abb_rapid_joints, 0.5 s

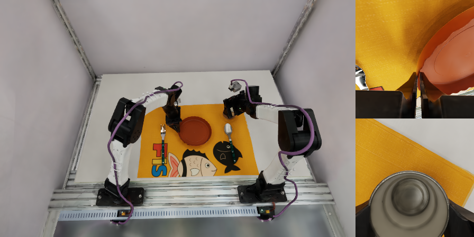R joints 4 99 53 3 -18 -18, 424 -231 68, 67 36 -65, 49 -87 1, 74. L joints -30 122 91 -51 14 -29, 320 50 41, -2 -29 -96, -3 -96 29, 4. Camera -190 50 916, 55 0 -83, -2 -100 -1
T_ROB_R: MoveAbsJ [4.3,99.1,52.9,3.5,-17.8,-17.6], vmax, fine, tool0;
T_ROB_R: g_MoveTo 73.6;
T_ROB_L: MoveAbsJ [-30.3,122.5,91.2,-50.9,14.5,-29.5], vmax, fine, tool0;
T_ROB_L: g_MoveTo 3.7;

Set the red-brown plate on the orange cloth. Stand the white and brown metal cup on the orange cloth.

T_ROB_R: MoveAbsJ [4.3,98.9,51.2,4.2,-18.7,-17.8], vmax, fine, tool0;
T_ROB_R: g_MoveTo 68.2;
T_ROB_L: MoveAbsJ [-31.1,122.6,88.4,-47.6,16.7,-28.0], vmax, fine, tool0;
T_ROB_L: g_MoveTo 0.0;
